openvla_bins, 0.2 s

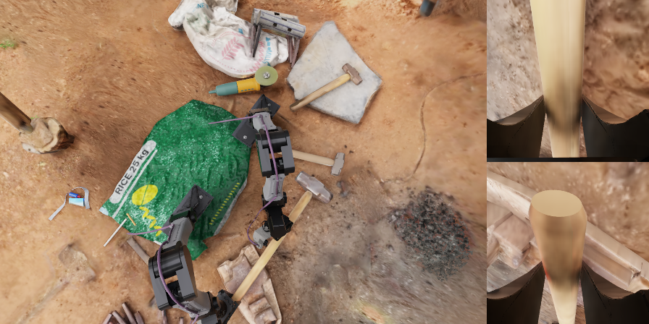R -34 545 995, 33 47 82, -72 -43 54, 35. L 176 282 1076, 24 71 66, -67 -37 64, 35. Camera 1160, 0 -17 -98

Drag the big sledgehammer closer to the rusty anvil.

127 123 119 125 126 129 0 127 126 125 125 125 130 0
